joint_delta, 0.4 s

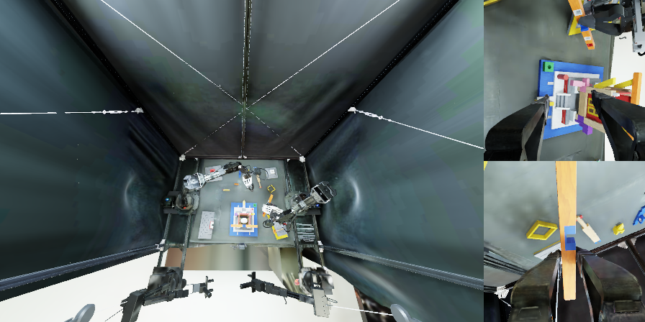R joints 31 -9 34 -32 79 -30, -23 -206 147, 55 10 -83, 24 93 27, 14. L joints 22 26 -29 -38 78 9, 73 -68 238, -48 -45 -76, -81 -11 58, 44. Camera -180 15 1234, 43 -1 -90, 1 -100 1

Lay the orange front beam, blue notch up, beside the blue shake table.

R450481474358511744486 L473508511481450382501
